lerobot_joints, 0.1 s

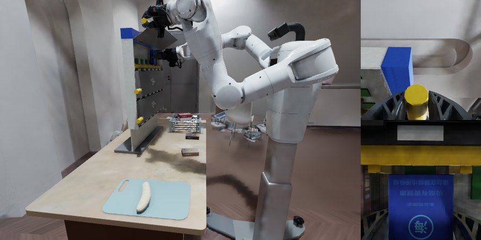R joints 49 -51 -62 -82 -46 6 15, 706 -297 520, 99 1 -17, -1 100 0, 55. L joints 25 -91 -94 -95 -118 14 74, 610 90 636, 87 -50 -1, 1 0 100, 20. Camera 317 903 447, 17 -95 -27, -98 -17 0
{"right_j1.pos": 49.0, "right_j2.pos": -50.9, "right_j3.pos": -62.4, "right_j4.pos": -81.9, "right_j5.pos": -45.7, "right_j6.pos": 6.4, "right_j7.pos": 14.9, "right_grip.pos": 62, "left_j1.pos": 25.4, "left_j2.pos": -91.4, "left_j3.pos": -94.4, "left_j4.pos": -95.2, "left_j5.pos": -117.5, "left_j6.pos": 14.5, "left_j7.pos": 73.9, "left_grip.pos": 23}

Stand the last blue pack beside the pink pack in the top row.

{"right_j1.pos": 48.1, "right_j2.pos": -51.0, "right_j3.pos": -62.5, "right_j4.pos": -82.0, "right_j5.pos": -45.9, "right_j6.pos": 7.4, "right_j7.pos": 15.0, "right_grip.pos": 54, "left_j1.pos": 25.4, "left_j2.pos": -91.4, "left_j3.pos": -94.4, "left_j4.pos": -95.2, "left_j5.pos": -117.5, "left_j6.pos": 14.5, "left_j7.pos": 73.9, "left_grip.pos": 18}
